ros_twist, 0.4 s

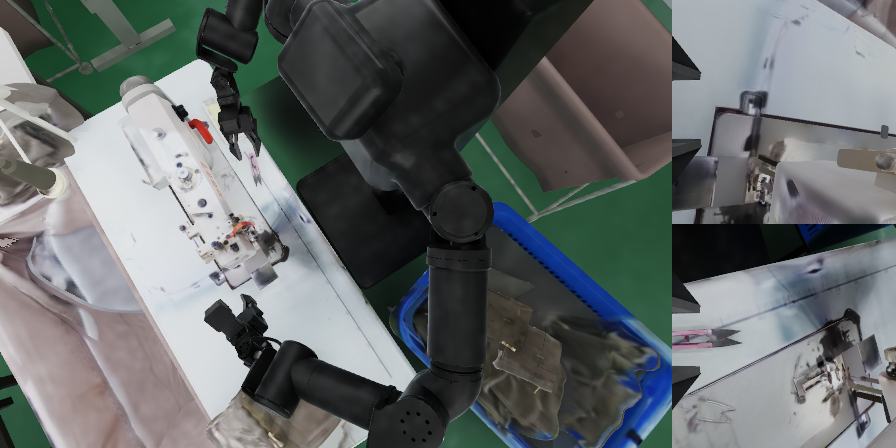R 222 -226 76, 21 58 -79, 94 -34 0, 40. L 447 121 104, 11 -63 -77, -99 -17 -1, 45. Camera 219 222 1050, -10 -15 -98, -84 54 0

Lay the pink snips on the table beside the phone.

finished: true
